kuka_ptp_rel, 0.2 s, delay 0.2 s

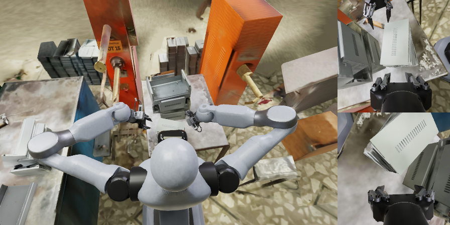R joints -120 -38 77 121 18 -28 -39, 465 -148 95, 41 21 -89, 75 47 46, 88. L joints 119 27 -84 -120 -39 24 43, 422 111 149, 21 -44 -87, -93 19 -33, 44. Camera -183 21 1167, 56 -3 -83, -7 -100 -1

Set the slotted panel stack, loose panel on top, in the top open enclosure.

R: PTP_REL {A1 -0.35, A2 -0.57, A3 0.43, A4 0.93, A5 0.44, A6 -2.16, A7 0.77}
R: GRIP(88.3)
L: GRIP(43.1)
